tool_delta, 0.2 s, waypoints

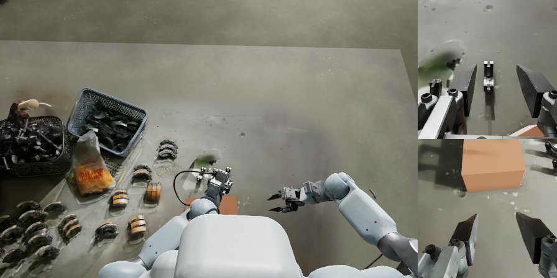R 242 1294 350, -70 71 -2, -3 0 100, 42. L 62 1284 478, 29 64 71, 93 0 -38, 42. Camera 1442, -1 89 45, 100 1 0

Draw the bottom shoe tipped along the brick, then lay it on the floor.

done
